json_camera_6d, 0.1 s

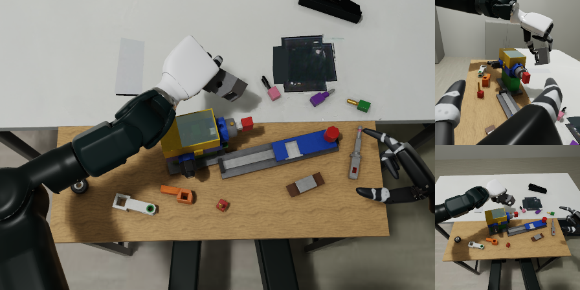R 259 27 818, -98 -14 10, 16 -97 20, 91, tips 13 41 188, 32 147 186, 7 87 132, -14 98 127, -34 112 121. L -25 -139 910, 22 -7 97, 53 -83 -18, 53, tips 9 92 189, -1 147 196, 15 94 146, 37 102 140, 57 114 131. Camera 1017, 0 -29 -96
{"right": {"position": [0.259, 0.027, 0.818], "rotation": [-0.069, -0.214, -0.974, 0.162, -0.966, 0.200], "gripper": 0.091, "thumb": [0.013, 0.041, 0.188], "index": [0.032, 0.147, 0.186], "middle": [0.007, 0.087, 0.132], "ring": [-0.014, 0.098, 0.127], "little": [-0.034, 0.112, 0.121]}, "left": {"position": [-0.025, -0.139, 0.910], "rotation": [-0.816, -0.559, 0.148, 0.533, -0.827, -0.178], "gripper": 0.053, "thumb": [0.009, 0.092, 0.189], "index": [-0.001, 0.147, 0.196], "middle": [0.015, 0.094, 0.146], "ring": [0.037, 0.102, 0.140], "little": [0.057, 0.114, 0.131]}}

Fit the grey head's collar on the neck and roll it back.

{"right": {"position": [0.238, 0.005, 0.811], "rotation": [-0.023, -0.256, -0.966, 0.098, -0.963, 0.253], "gripper": 0.096, "thumb": [0.013, 0.041, 0.188], "index": [0.032, 0.147, 0.186], "middle": [0.007, 0.087, 0.132], "ring": [-0.014, 0.098, 0.127], "little": [-0.034, 0.112, 0.121]}, "left": {"position": [-0.024, -0.128, 0.888], "rotation": [-0.816, -0.540, 0.207, 0.483, -0.833, -0.269], "gripper": 0.003, "thumb": [0.009, 0.092, 0.189], "index": [-0.001, 0.147, 0.196], "middle": [0.015, 0.094, 0.146], "ring": [0.037, 0.102, 0.140], "little": [0.057, 0.114, 0.131]}}
